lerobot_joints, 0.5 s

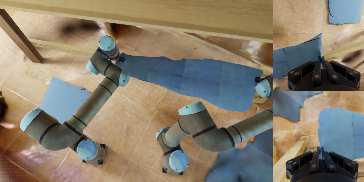R joints 30 -79 76 -98 -76 -45, 480 -710 373, 30 -2 -95, 22 97 5, 11. L joints 62 -94 93 -106 -83 -5, 552 167 376, 31 -3 -95, 35 93 9, 9. Camera -116 -36 1471, 39 5 -92, 12 -99 0
{"right_j1.pos": 29.9, "right_j2.pos": -79.4, "right_j3.pos": 76.3, "right_j4.pos": -97.9, "right_j5.pos": -75.6, "right_j6.pos": -44.9, "right_grip.pos": 12, "left_j1.pos": 61.8, "left_j2.pos": -93.8, "left_j3.pos": 92.9, "left_j4.pos": -106.5, "left_j5.pos": -83.3, "left_j6.pos": -4.9, "left_grip.pos": 10}

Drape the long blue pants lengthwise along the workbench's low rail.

{"right_j1.pos": 38.2, "right_j2.pos": -65.7, "right_j3.pos": 57.8, "right_j4.pos": -92.5, "right_j5.pos": -79.8, "right_j6.pos": -36.9, "right_grip.pos": 1, "left_j1.pos": 66.5, "left_j2.pos": -78.1, "left_j3.pos": 75.1, "left_j4.pos": -101.7, "left_j5.pos": -85.6, "left_j6.pos": -0.7, "left_grip.pos": 0}
